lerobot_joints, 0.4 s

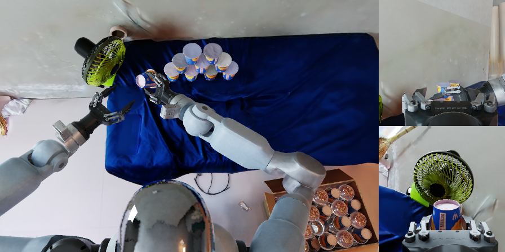R joints -8 63 -37 95 -1 -26 -8, 623 130 161, 70 64 -32, 58 -24 78, 56. L joints 143 3 -88 -118 -76 -24 7, 505 176 268, 74 -67 -3, -67 -74 0, 81. Camera -3 -31 1159, 41 0 -91, 1 -100 0
{"right_j1.pos": -8.1, "right_j2.pos": 63.0, "right_j3.pos": -37.3, "right_j4.pos": 95.1, "right_j5.pos": -0.7, "right_j6.pos": -26.3, "right_j7.pos": -7.9, "right_grip.pos": 54, "left_j1.pos": 143.5, "left_j2.pos": 3.4, "left_j3.pos": -87.6, "left_j4.pos": -117.9, "left_j5.pos": -75.7, "left_j6.pos": -23.8, "left_j7.pos": 7.2, "left_grip.pos": 78}

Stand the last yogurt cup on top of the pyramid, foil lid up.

{"right_j1.pos": -0.9, "right_j2.pos": 59.1, "right_j3.pos": -43.9, "right_j4.pos": 97.4, "right_j5.pos": -11.6, "right_j6.pos": -26.9, "right_j7.pos": -11.0, "right_grip.pos": 26, "left_j1.pos": 143.5, "left_j2.pos": 3.4, "left_j3.pos": -87.6, "left_j4.pos": -117.9, "left_j5.pos": -75.7, "left_j6.pos": -23.8, "left_j7.pos": 7.2, "left_grip.pos": 79}
